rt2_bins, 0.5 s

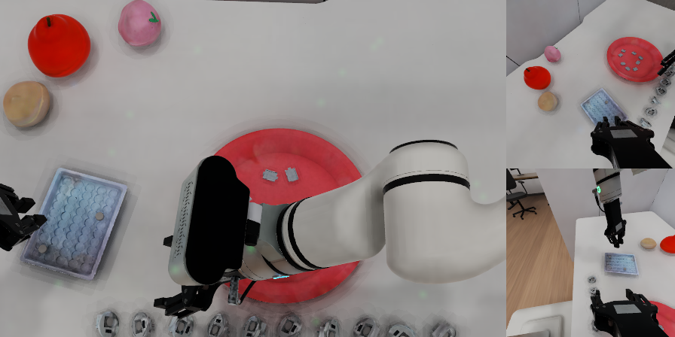R 239 126 138, 1 62 -79, 100 -7 -5, 61. L 307 297 119, 24 -29 -93, -77 -64 0, 19. Camera 109 38 780, 36 1 -93, 2 -100 0

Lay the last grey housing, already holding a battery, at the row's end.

0 136 117 138 128 128 128 0 128 128 128 128 128 128 174
